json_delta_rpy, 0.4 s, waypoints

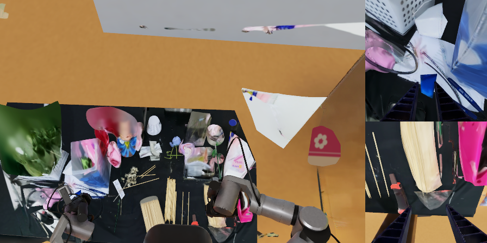R 279 -186 132, 0 0 -100, 0 -100 0, 59. L 358 451 53, 61 34 -72, 55 -83 7, 30. Camera 47 -34 1371, 48 1 -88, 4 -100 1

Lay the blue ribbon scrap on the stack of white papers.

{"right": {"position": {"x": 0.0, "y": 0.1, "z": -0.1}, "rotation": {"roll": 0.0, "pitch": 0.0, "yaw": -0.1}, "grip": 0.58}, "left": {"position": {"x": 3.0, "y": -0.5, "z": 1.7}, "rotation": {"roll": 0.0, "pitch": -0.5, "yaw": -0.1}, "grip": 0.24}}
